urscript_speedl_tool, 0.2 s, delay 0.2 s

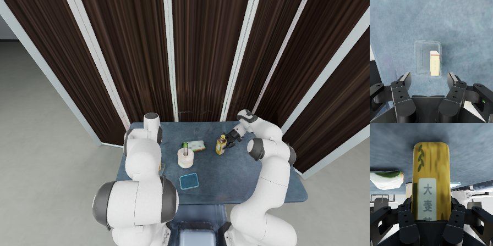R 289 1027 684, -78 42 -47, 49 -5 -87, 49. L -196 900 533, -8 99 -9, 19 11 98, 60. Camera 1120, 0 75 67, 100 0 0

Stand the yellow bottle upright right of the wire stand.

speedl(in_tool([0.000, 0.001, 0.002, 0.01, 0.02, -0.01]), a=5) # right
rq_move(226) # right
speedl(in_tool([0.000, -0.001, 0.001, 0.00, 0.00, 0.00]), a=5) # left
rq_move(75) # left
